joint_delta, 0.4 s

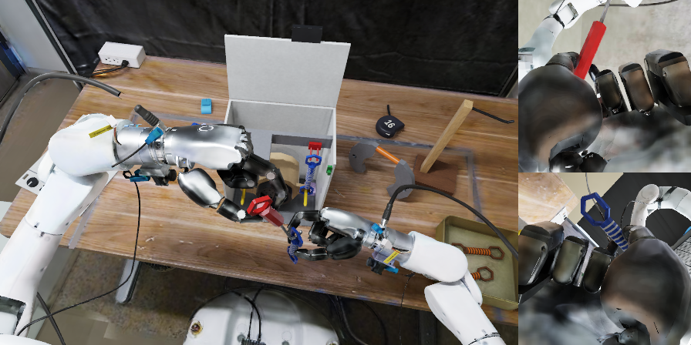R joints -65 -44 -15 -99 28 40 48, 305 -42 226, -57 82 0, -82 -57 0, 14, tips 7 -146 239, 6 -167 239, 13 -140 144, 30 -147 140, 45 -146 123. L joints 54 41 1 -132 -25 -25 -56, 261 9 446, -49 -71 -49, 62 -69 37, 15, tips -37 146 235, -38 171 236, -17 145 148, 0 152 138, 18 158 127. Camera 38 -11 887, 54 7 -84, 14 -99 0

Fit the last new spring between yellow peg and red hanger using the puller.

R504508495515496509504486 L500500500500500500500485t500500500i500499500
